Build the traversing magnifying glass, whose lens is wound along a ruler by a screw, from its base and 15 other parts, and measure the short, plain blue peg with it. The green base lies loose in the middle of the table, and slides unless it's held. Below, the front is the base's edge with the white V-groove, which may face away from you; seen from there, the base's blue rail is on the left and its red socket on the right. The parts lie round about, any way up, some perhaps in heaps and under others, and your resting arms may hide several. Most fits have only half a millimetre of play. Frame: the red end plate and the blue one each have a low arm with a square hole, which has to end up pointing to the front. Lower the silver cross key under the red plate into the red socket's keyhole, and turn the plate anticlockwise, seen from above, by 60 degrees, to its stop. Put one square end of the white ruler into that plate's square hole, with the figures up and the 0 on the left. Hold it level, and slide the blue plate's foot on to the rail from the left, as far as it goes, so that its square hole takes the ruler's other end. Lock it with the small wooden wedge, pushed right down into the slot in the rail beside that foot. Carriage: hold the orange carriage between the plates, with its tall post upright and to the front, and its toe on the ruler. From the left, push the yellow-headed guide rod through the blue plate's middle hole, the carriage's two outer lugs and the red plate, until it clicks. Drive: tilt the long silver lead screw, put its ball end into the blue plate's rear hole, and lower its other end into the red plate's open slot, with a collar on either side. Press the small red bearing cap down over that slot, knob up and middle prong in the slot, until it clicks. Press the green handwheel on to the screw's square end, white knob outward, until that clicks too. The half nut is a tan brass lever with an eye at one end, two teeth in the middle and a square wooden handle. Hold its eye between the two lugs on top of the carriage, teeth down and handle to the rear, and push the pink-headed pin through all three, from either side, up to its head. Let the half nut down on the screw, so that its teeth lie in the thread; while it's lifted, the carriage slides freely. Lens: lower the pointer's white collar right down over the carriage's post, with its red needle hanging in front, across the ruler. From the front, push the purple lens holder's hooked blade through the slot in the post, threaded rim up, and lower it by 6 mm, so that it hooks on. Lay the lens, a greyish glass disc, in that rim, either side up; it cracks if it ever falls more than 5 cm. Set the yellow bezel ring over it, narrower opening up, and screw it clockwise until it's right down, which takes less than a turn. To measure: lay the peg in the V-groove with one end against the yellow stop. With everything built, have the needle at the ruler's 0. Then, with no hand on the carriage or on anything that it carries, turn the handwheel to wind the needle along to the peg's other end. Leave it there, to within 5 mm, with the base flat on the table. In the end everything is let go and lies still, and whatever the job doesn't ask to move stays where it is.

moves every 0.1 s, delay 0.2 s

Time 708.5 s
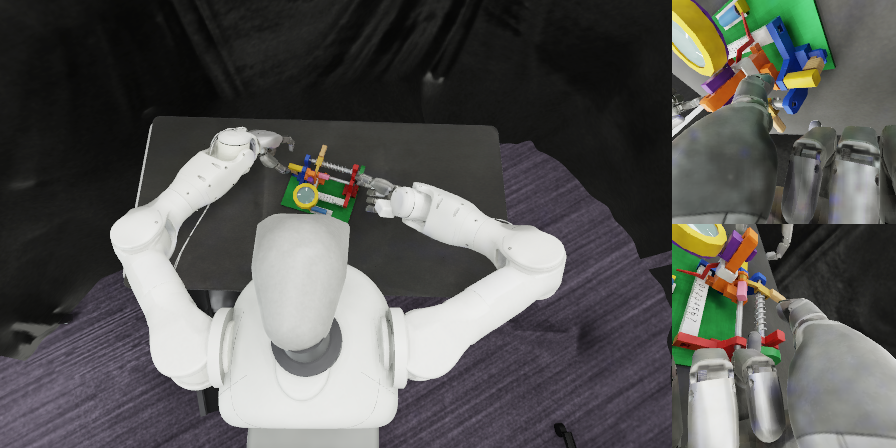C572 R520772371410515541483402497034e603701293 L467783390535592485508513599065e397719309

R502502500497505501500
R503502500497504501500
R503502501498504500500
R503502501498505500500
R501501500498503501500
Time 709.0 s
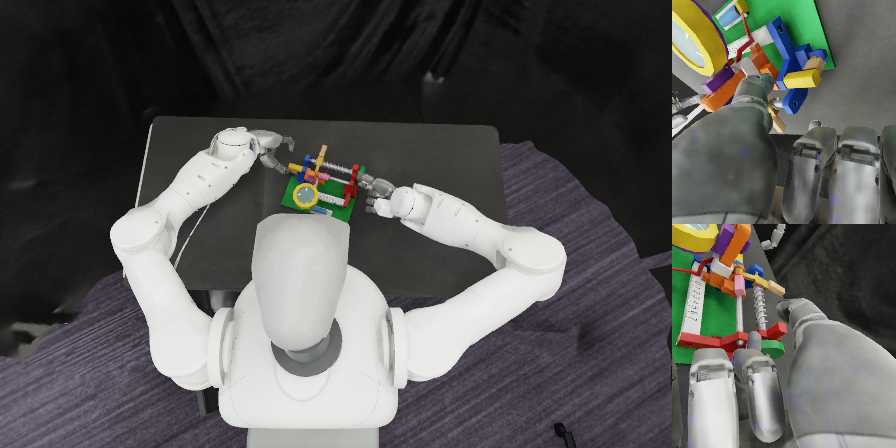C572 R522773371413515547485401504034e603701293 L467783390535592485508513599065e397719309

hold
hold
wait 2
R504505500496507501500
R507509500492514502500
R508510500490516502500
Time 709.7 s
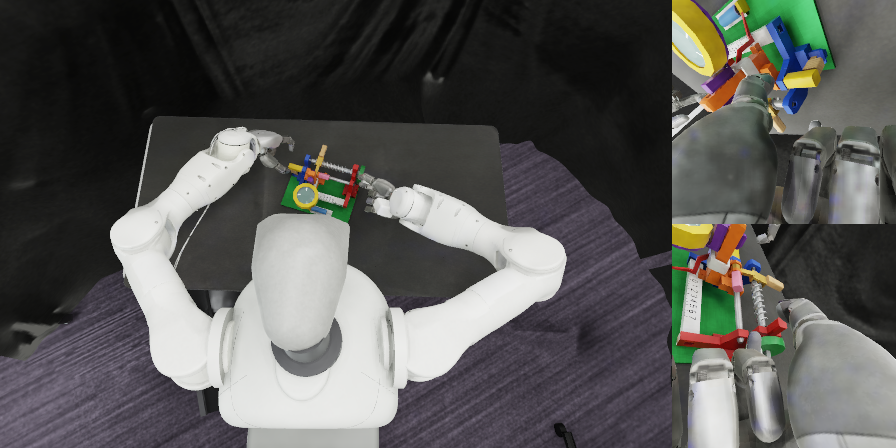C572 R523774371416516552486401508034e603702293 L467783390535592485508513599065e397719309

R508511500490516502500
R507511500490516502500
R507511500490515502500
R507511500490515502500
R508510501490516502500
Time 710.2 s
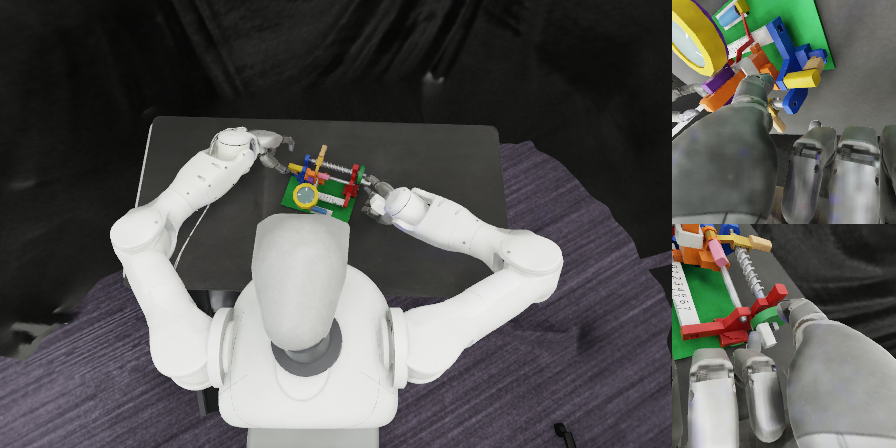C572 R527780371433524571497404529034e603705292 L467783390535592485508513599065e397719309

R504506500494509501500
R504506500495507501500
R506508501493511501500
R504507500494510501500
R501506502497505500500
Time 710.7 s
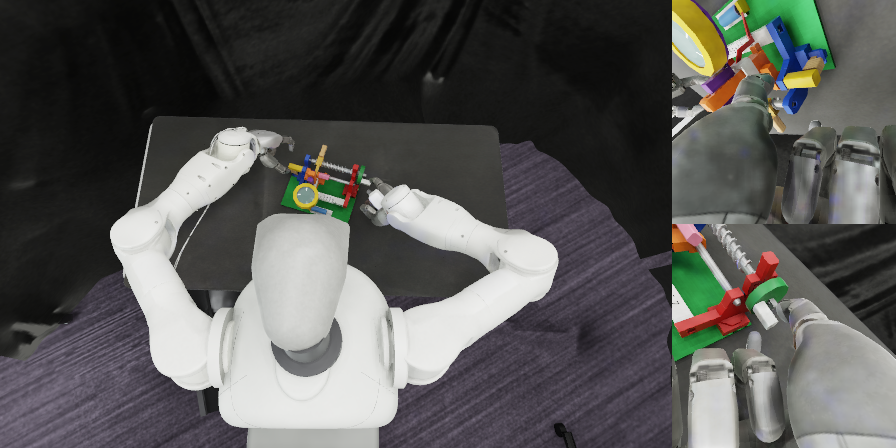C572 R531784371450533580508410542034e602708293 L467783390535592485508513599065e397719309

R501506505
R500506505499501500500
R500505504e495496507
R500504504e496495507
R500504504500501500500
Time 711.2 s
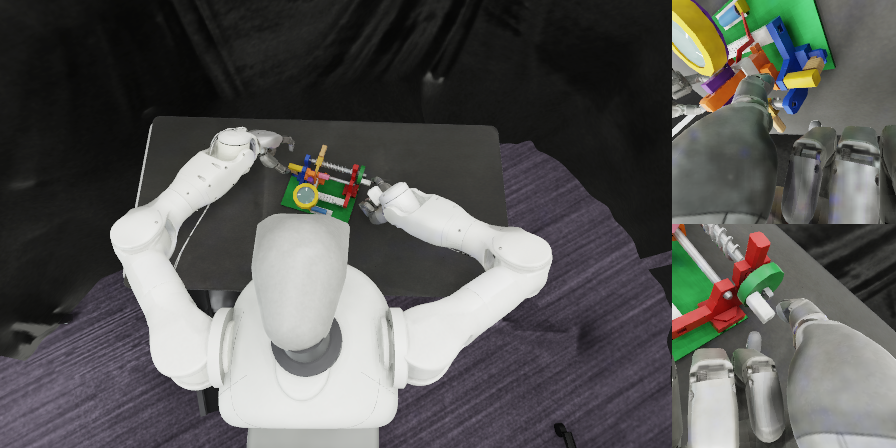C572 R532788373456536582512412546034e600709295 L467783390535592485508513599065e397719309

R499504503
R500503503499501500500
R500503503
R500503502
R499503502
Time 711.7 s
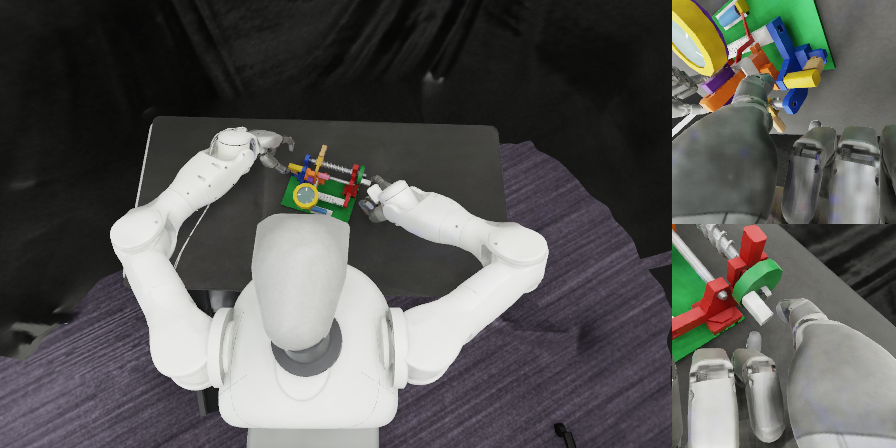C572 R533790375457537582513412546034e599709298 L467783390535592485508513599065e397719309

R500503502500501501500
R500502502
R500502502e497496505
R499503502e496496505
R499502502499501500500
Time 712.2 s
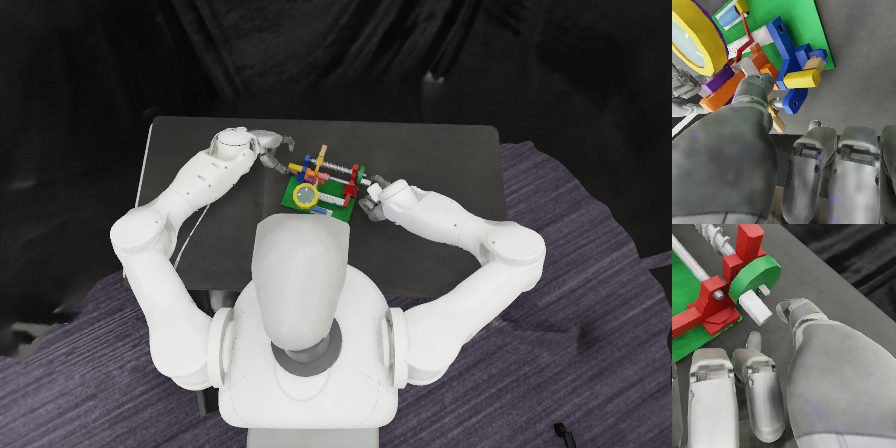C572 R533791376458537583514412546034e598709299 L467783390535592485508513599065e397719309

R500502502
R500502502
R500503501
R500503502
hold
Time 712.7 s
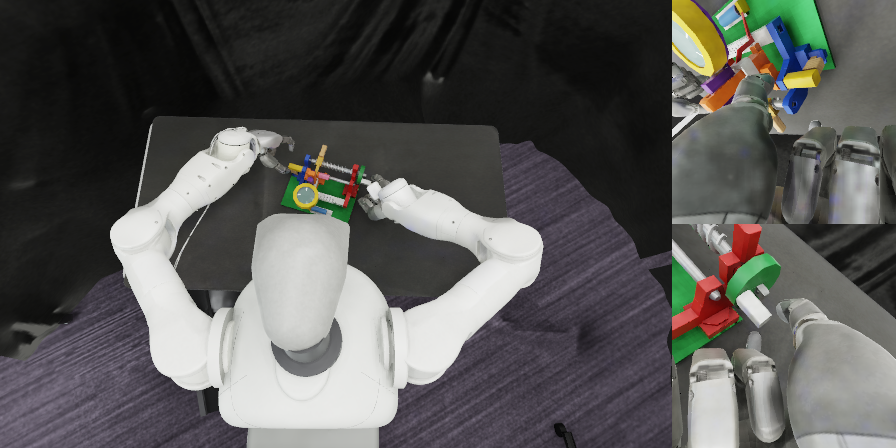C572 R533792377459537583515413547034e597709300 L467783390535592485508513599065e397719309

hold
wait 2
R498495496
R497490493
R498489492
R499492494
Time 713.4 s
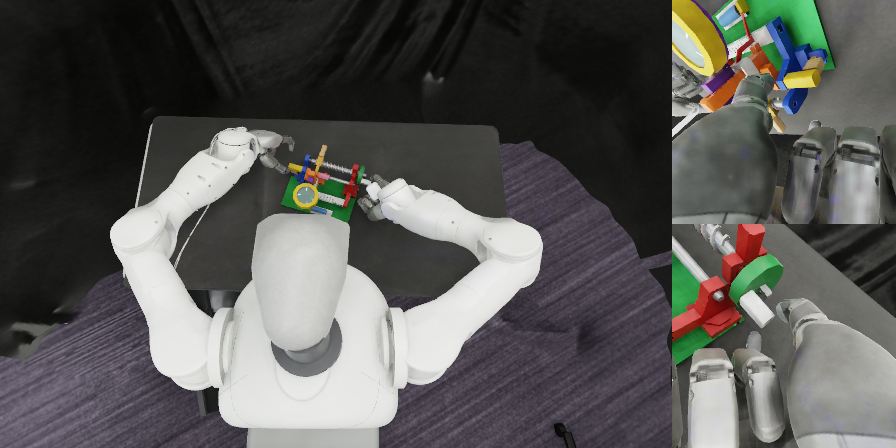C572 R532792376458537583515413547034e597709300 L467783390535592485508513599065e397719309

R499497499
R498500502
R497501502
R497501502
R498501502
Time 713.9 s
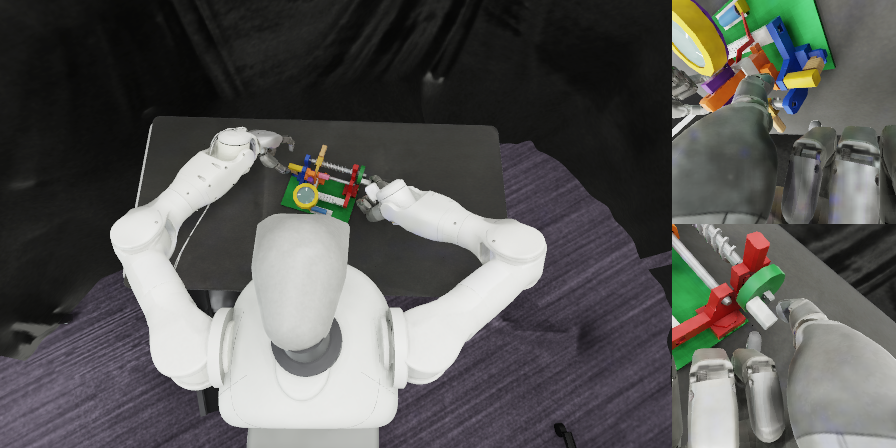C572 R531789375458537583515413547034e598708299 L467783390535592485508513599065e397719309

R498501502e496496505
R498501502e496495506
R497500503
R498500502
R498501502
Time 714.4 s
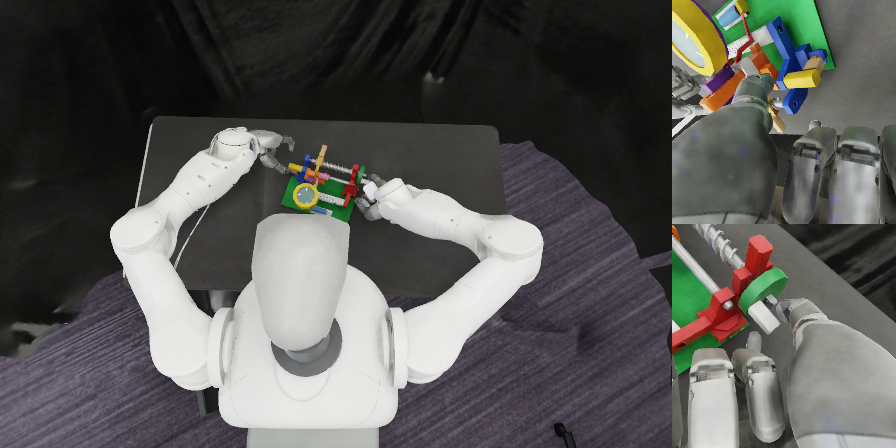C572 R530790376458538583515413547034e596707301 L467783390535592485508513599065e397719309

R498502502
R499501501
R499501502
R499501502
R499501501
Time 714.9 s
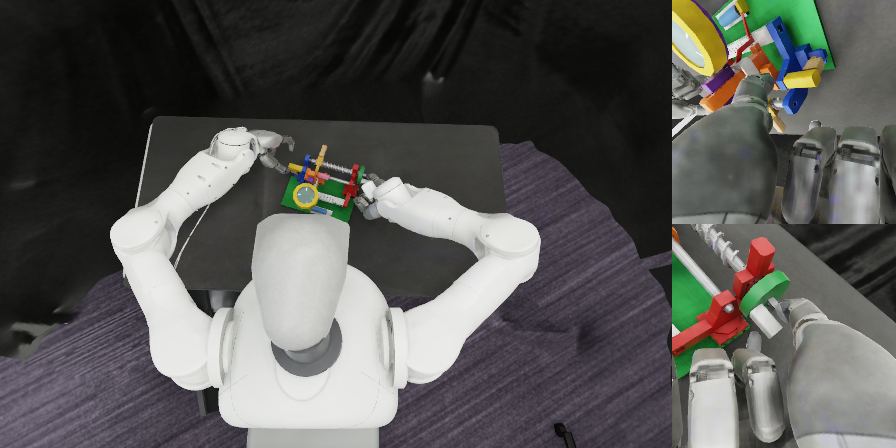C572 R529790377458538583515413547034e595707302 L467783390535592485508513599065e397719309

hold
hold
hold
hold
R500500500500500500467
R500500500500500500467
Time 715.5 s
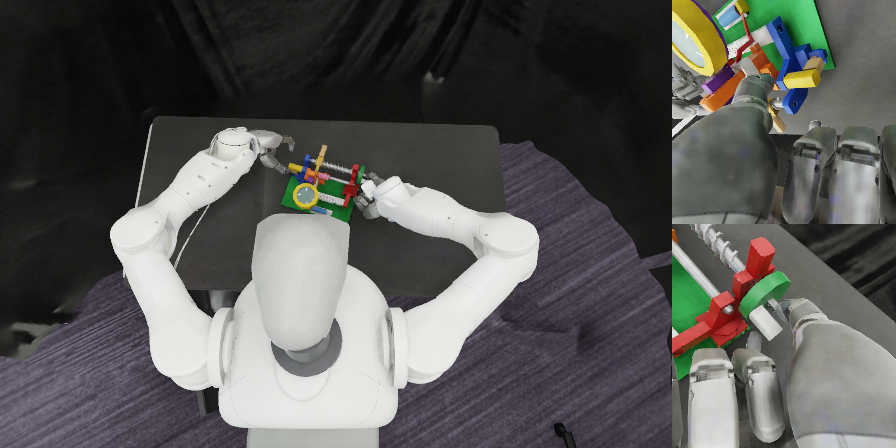C572 R529791378458538583515413547034e595707303 L467783390535592485508513599065e397719309

R500500500500500500489
R500500500500500500489
R500500500500500500489
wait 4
R500496502
R500492504
R501492505
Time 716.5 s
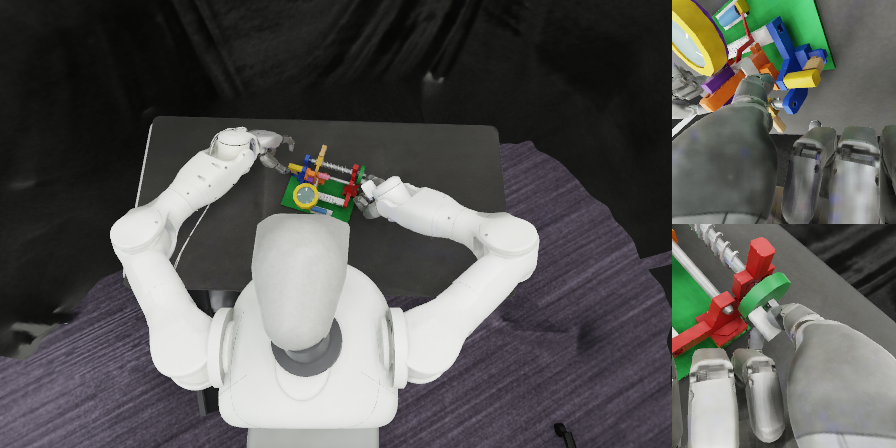C572 R529790378458538583515413547014e595707303 L467783390535592485508513599065e397719309

R502493505
R502494506
R502495507
R502497508
R503498509
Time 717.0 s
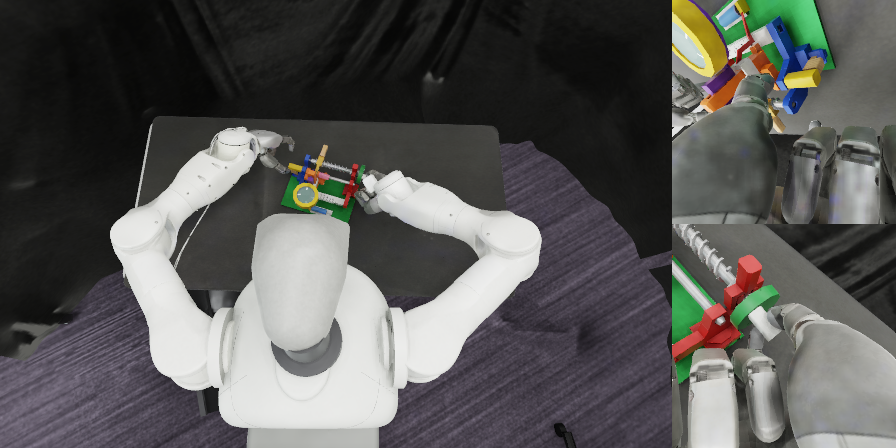C572 R530787380458538583515413547014e595706303 L467783390535592485508513599065e397719309

R503500509e495494506
R503501509e494494506
R502503507
R502505507
R502507506
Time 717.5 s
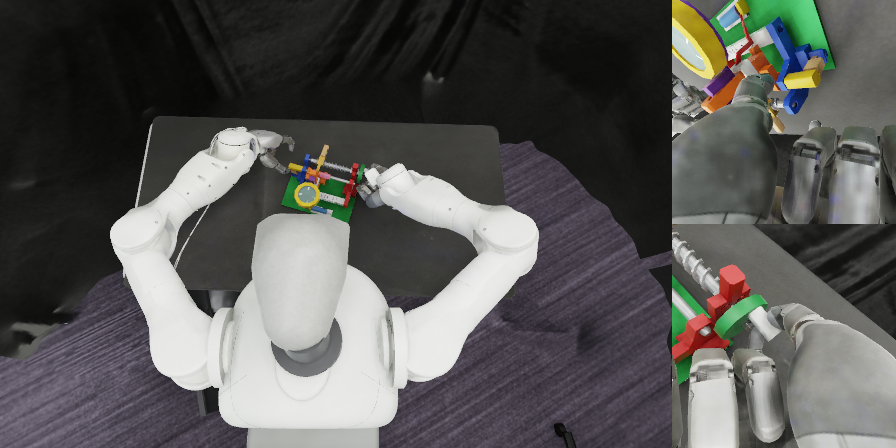C572 R531786385458537583515413547014e593704305 L467783390535592485508513599065e397719309

R501507504
R501508503
R501509502
R500506500
R500505499
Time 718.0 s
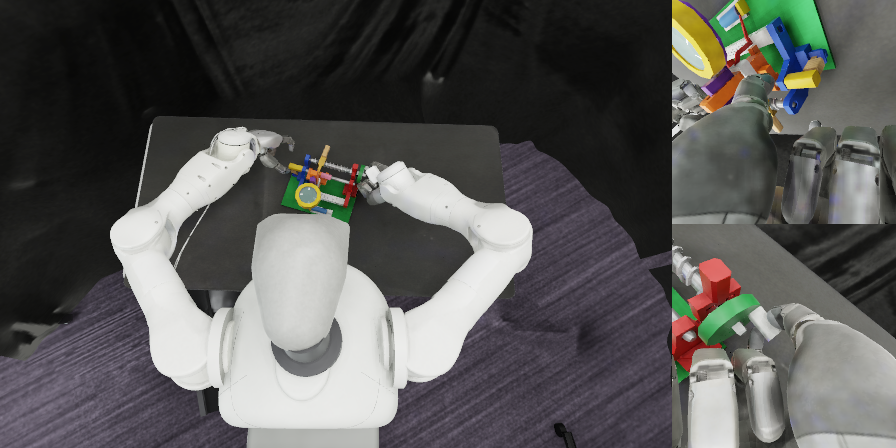C572 R532790388458537583515413546014e591705307 L467783390535592485508513599065e397719309

R500507499
R500507499
R500506498
R500505497
R500505497
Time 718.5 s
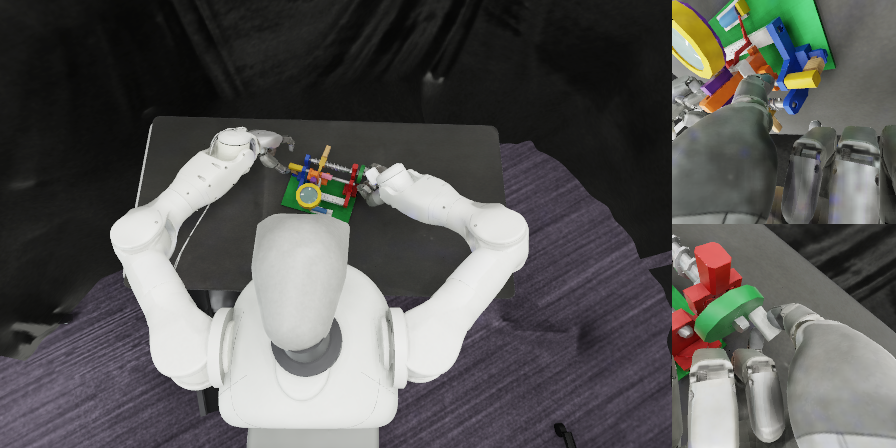C572 R532793388458537583515413547014e590707307 L467783390535592485508513599065e397719309

R500504498
R500503498
R500503497
R499503497
R500503497
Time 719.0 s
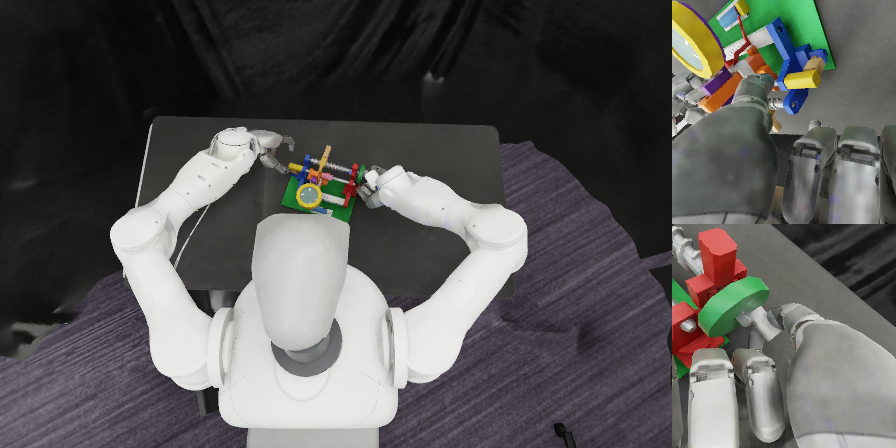C572 R531795387458537583515413547014e590708307 L467783390535592485508513599065e397719309

R500503497
R500502498
R500502498
R500502497
R500502496
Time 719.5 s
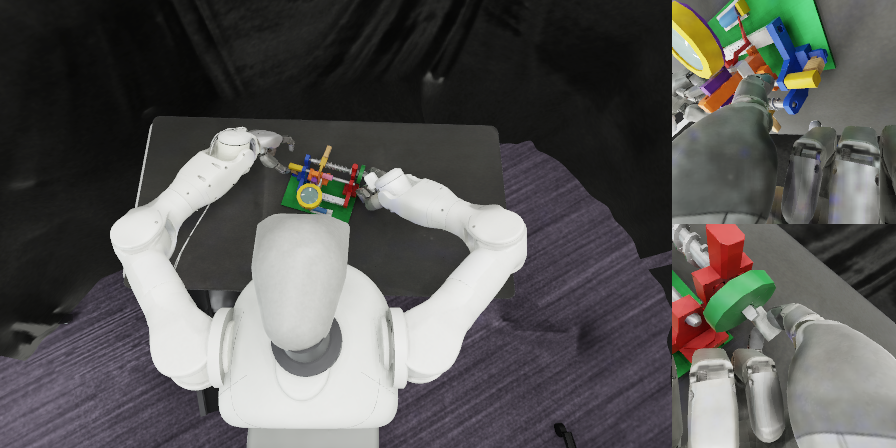C572 R531796386458537583515413547014e590708307 L467783390535592485508513599065e397719309

R500502496
R500502496
R500502497
hold
hold
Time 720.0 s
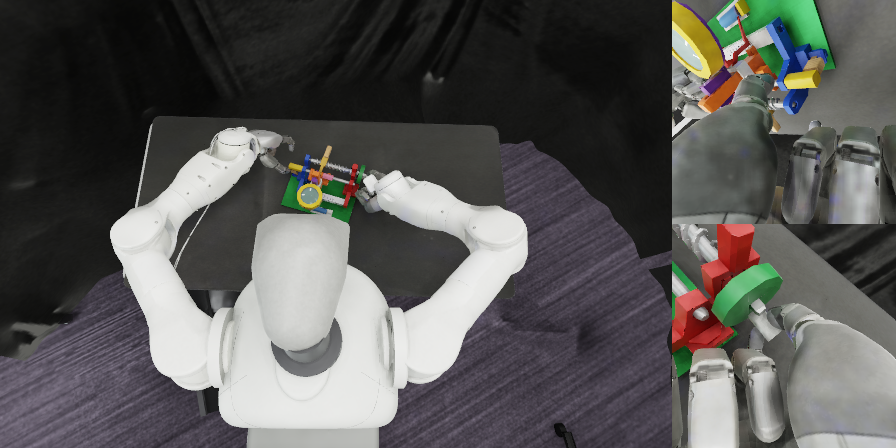C572 R531796384458537583515413547014e590708307 L467783390535592485508513599065e397719309

hold
hold
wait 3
R499500497499500500490
R498500493498500499490
R498498492
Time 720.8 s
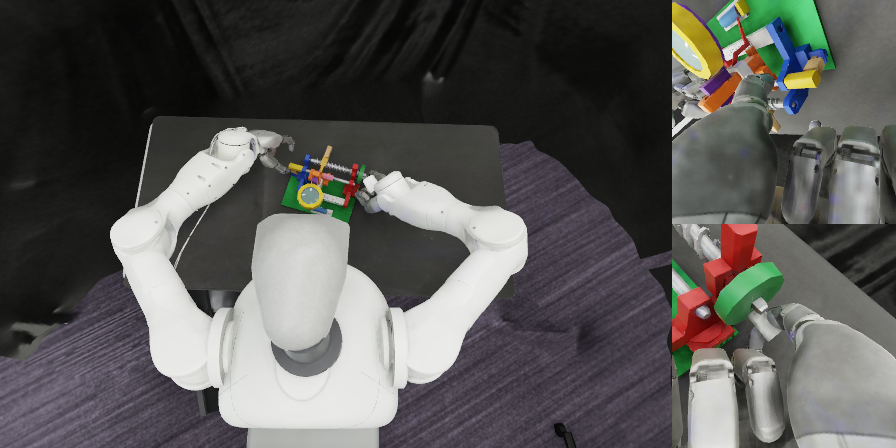C572 R530797384458538583515413547014e590708307 L467783390535592485508513599065e397719309

R498497492
R498495493
R498494493
R498493495
R499491497
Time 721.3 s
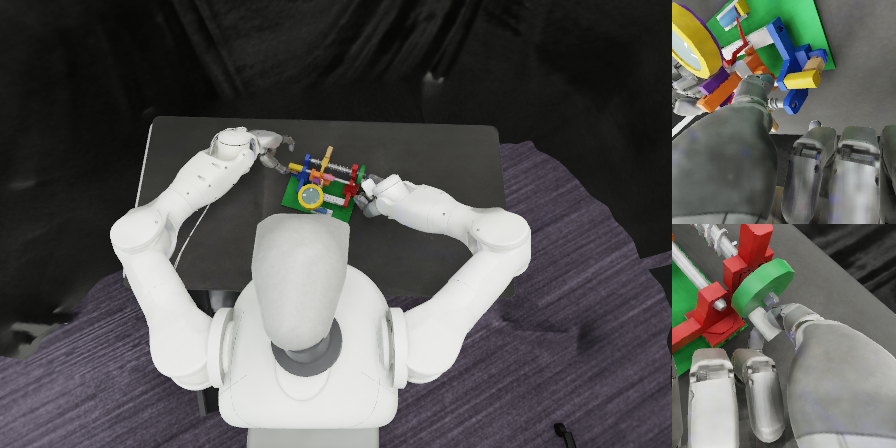C572 R529795380459539582514414548014e592707306 L467783390535592485508513599065e397719309

R499490498
R500490500
R500490503
R500490504
R501490506
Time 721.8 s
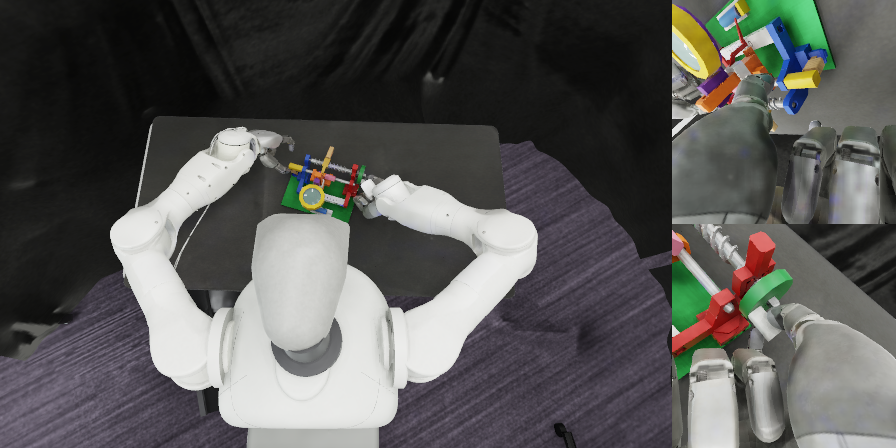C572 R529791378459540582514414549014e594706304 L467783390535592485508513599065e397719309

R502491507
R502493508
R502494509
R502496510
R502497511
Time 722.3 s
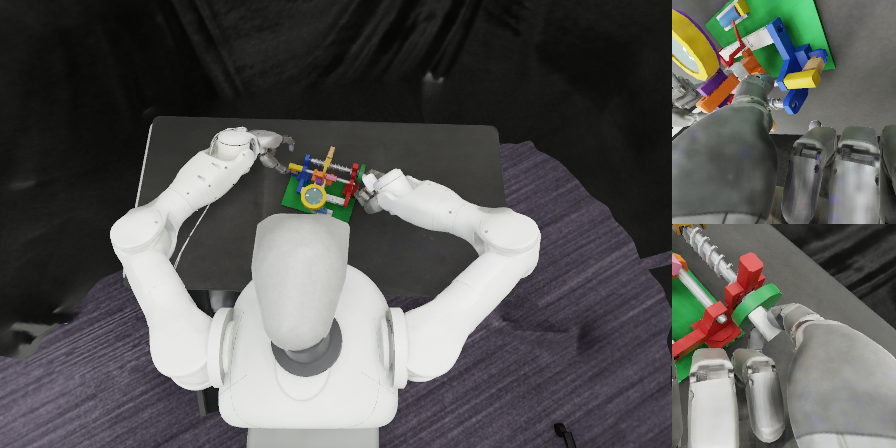C572 R530787381459540582514414549014e594704304 L467783390535592485508513599065e397719309

R502499510
R502501510
R502504508e494496506
R501506507e493496506
R501508505
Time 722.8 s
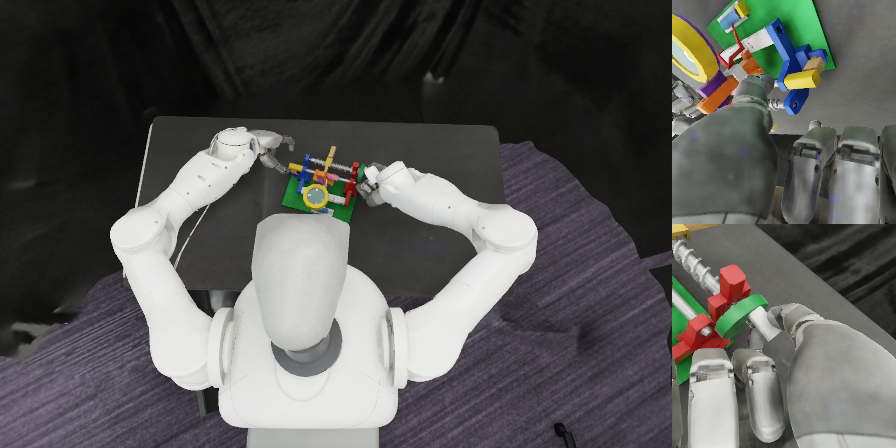C572 R531786386459539583514413548014e592704306 L467783390535592485508513599065e397719309

R500508503
R500509501
R499510501
R499510500
R498508498
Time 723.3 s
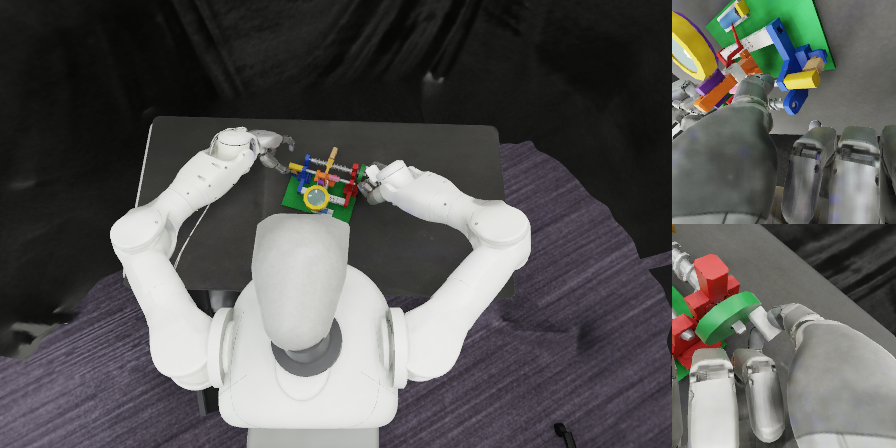C572 R532791388459539582514413548014e590704308 L467783390535592485508513599065e397719309

R498508497
R498507496
R498506494
R498505493
R498503492
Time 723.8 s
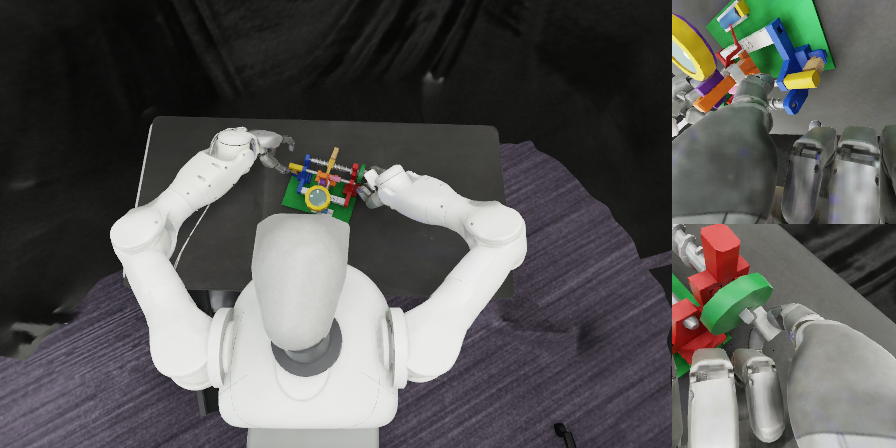C572 R531795386459539582514414548014e589706309 L467783390535592485508513599065e397719309

R497502492
R497500492
R497498491
R497497491
R497496492
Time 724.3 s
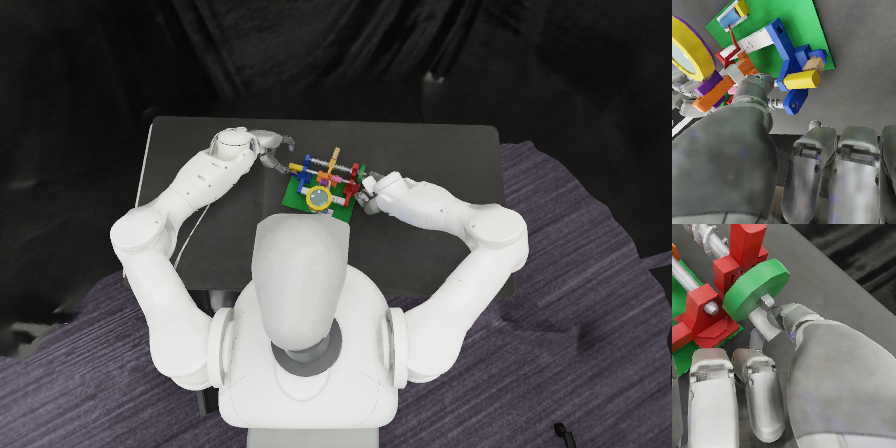C572 R530796382459539582514413548014e590707307 L467783390535592485508513599065e397719309

R498493494
R498491495
R498490498
R499489500
R500489502
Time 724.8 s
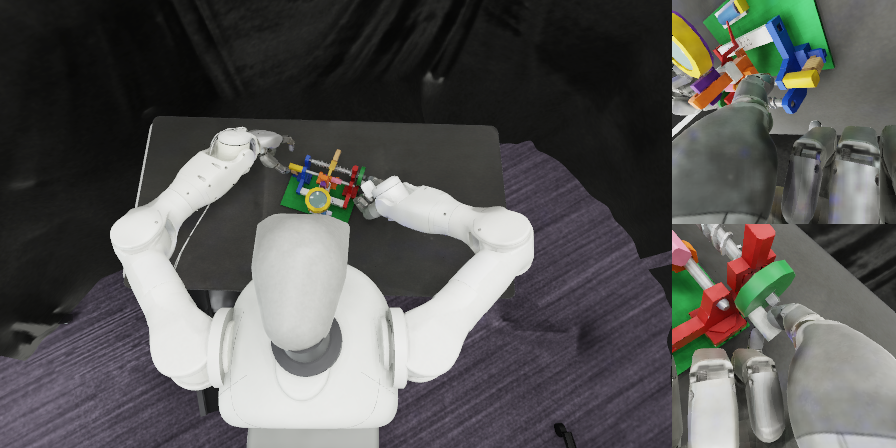C572 R529794378459540582514414549014e592705306 L467783390535592485508513599065e397719309

R500489503
R500489505
R501490506
R501491508
R502493509
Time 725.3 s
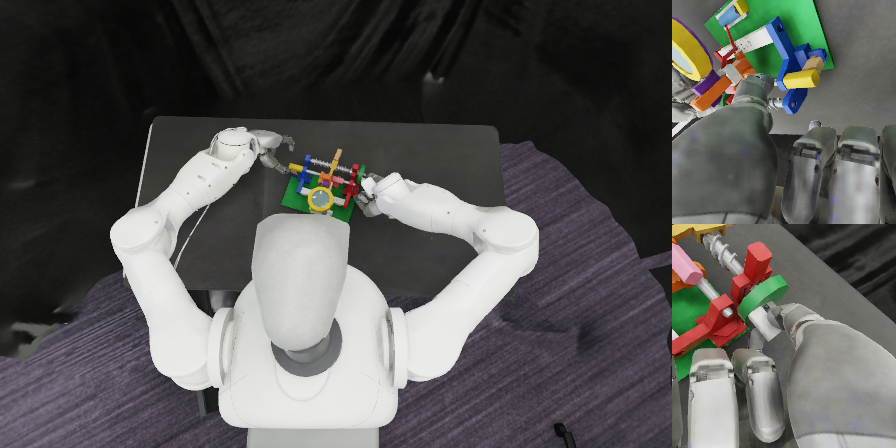C572 R529789378459540582514414549014e593703305 L467783390535592485508513599065e397719309

R501495506
R500498503
hold
hold
hold
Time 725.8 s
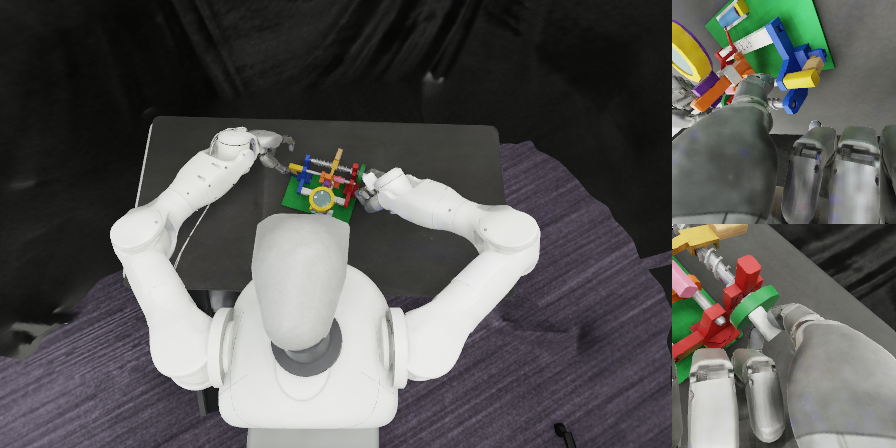C572 R530787381459540582514414549014e593702305 L467783390535592485508513599065e397719309

hold
R500498504
R501497508
R502498509
R503500509
R502503508
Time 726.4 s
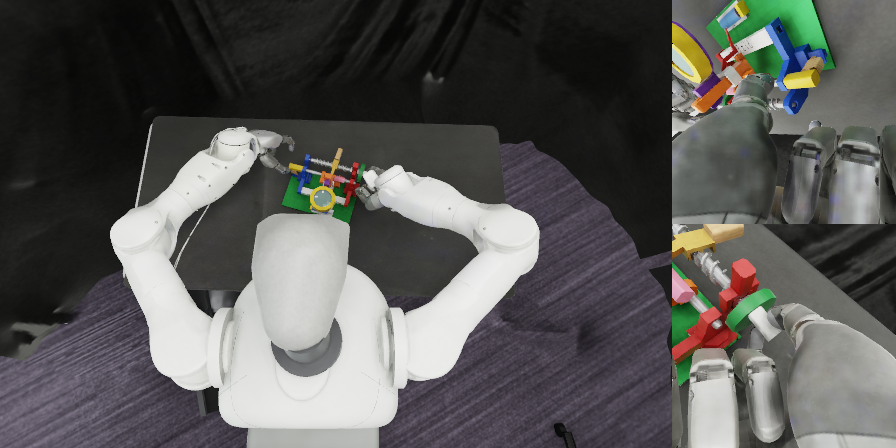C572 R530786383459539582514414548014e593702306 L467783390535592485508513599065e397719309

R502504507
R501507506
R501508505
R500509502
R500510501
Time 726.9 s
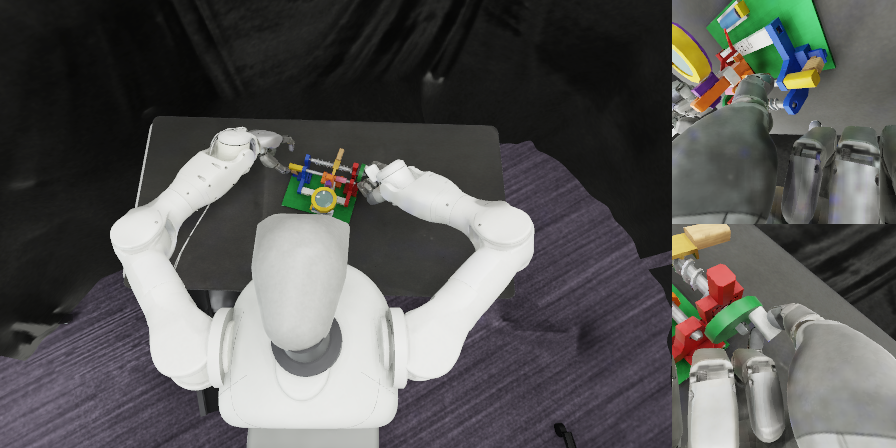C572 R532788388459539583514413548014e591703307 L467783390535592485508513599065e397719309

R500511499
R499510498
R499510497
R499509496
R499505497
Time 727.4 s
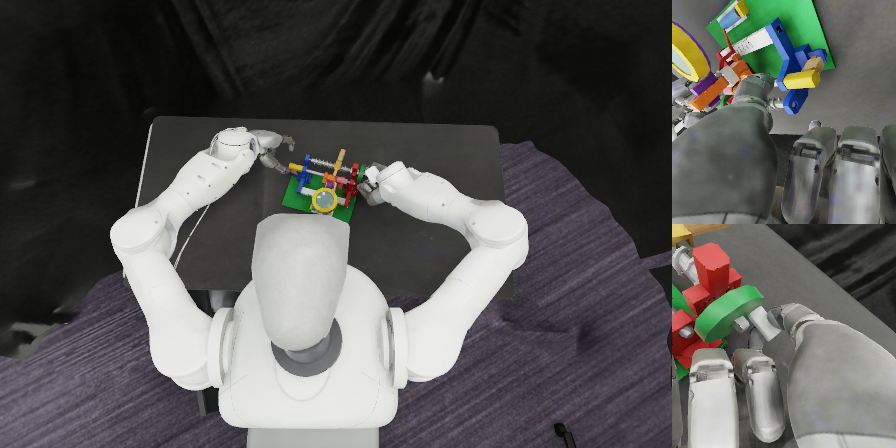C572 R532793388459539582514413548014e589705308 L467783390535592485508513599065e397719309

R499504496
R499505495
R499505495
R499503495
R499502494
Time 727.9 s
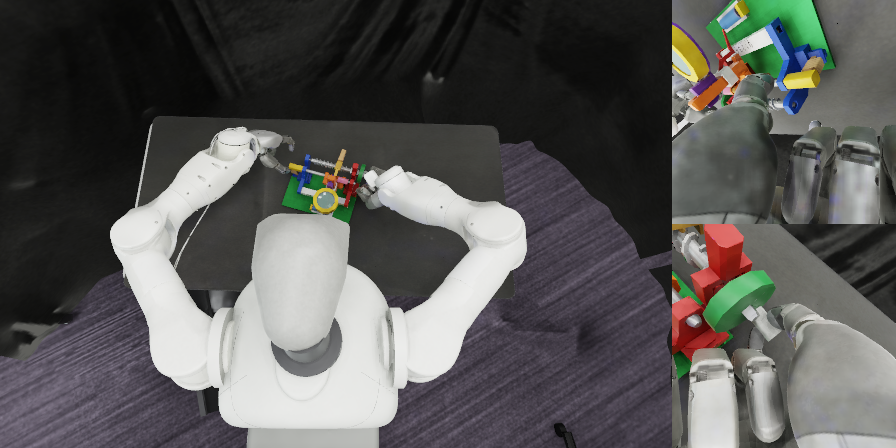C572 R531795386459539582514413548014e589706309 L467783390535592485508513599065e397719309

R499502495
R499502496
R499501496
R499501495
R499501496
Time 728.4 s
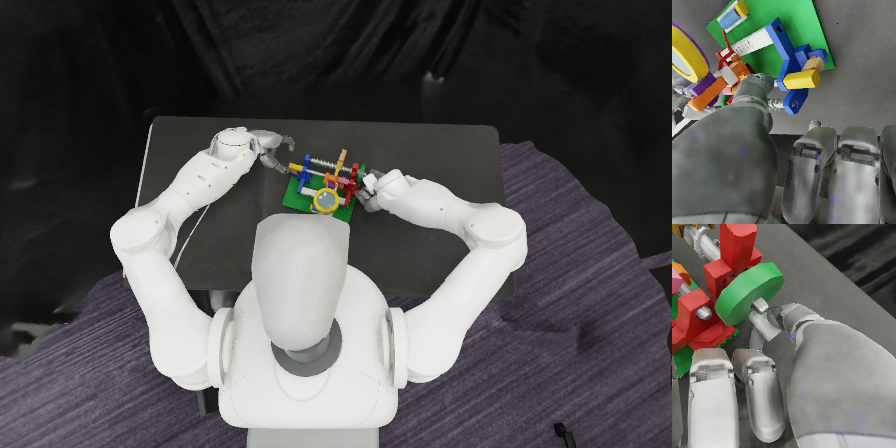C572 R531796384459539582514413548014e589707308 L467783390535592485508513599065e397719309

R499501496
R499500496
R499500496
R499500496
R499500496
